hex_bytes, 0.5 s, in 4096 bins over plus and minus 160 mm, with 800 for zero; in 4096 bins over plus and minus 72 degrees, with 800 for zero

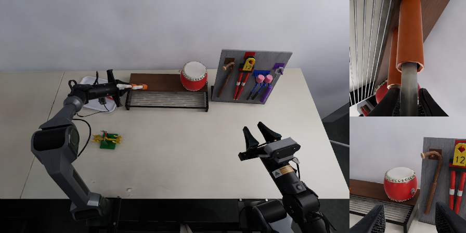R 236 537 226, -29 14 95, 96 0 29, 44. L -237 696 514, 60 56 56, -23 -56 80, 14. Camera 850, -2 89 45, 100 2 0

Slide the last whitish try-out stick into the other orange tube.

8008008008008008008A185C805880800800800FFF
